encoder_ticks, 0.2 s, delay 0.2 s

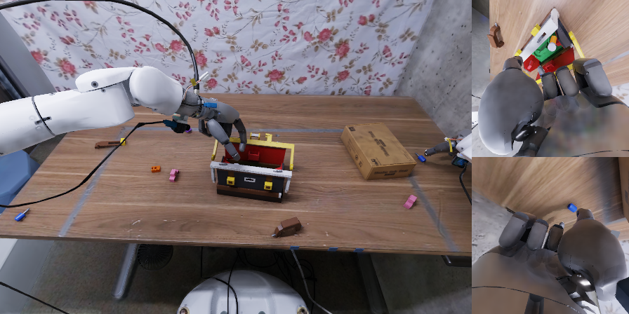R joints -40 -63 -25 -83 11 -49 -3, 589 -613 54, 33 11 -94, -27 96 1, 38, tips -43 -137 237, -41 -185 237, -13 -138 139, 5 -143 129, 24 -149 124. L joints 1 60 69 -120 -1 20 -33, 474 24 173, -38 -28 -88, 92 -22 -33, 39, tips -59 143 226, -57 191 226, -25 148 130, -6 153 123, 13 163 111. Camera 39 18 617, 69 2 -73, 1 -100 -1
1589,1336,1769,1100,2178,1495,2009,38,-43,-137,237,-41,-185,237,-13,-138,139,5,-143,129,24,-149,124,2059,2735,2832,678,2038,2281,1667,39,-59,143,226,-57,191,226,-25,148,130,-6,153,123,13,163,111

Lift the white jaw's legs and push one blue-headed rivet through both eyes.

1597,1344,1760,1113,2171,1497,2006,41,-43,-137,237,-41,-185,237,-13,-139,139,5,-144,129,24,-149,124,2059,2735,2832,678,2038,2281,1667,42,-59,143,226,-57,191,226,-25,148,130,-6,153,123,13,163,111
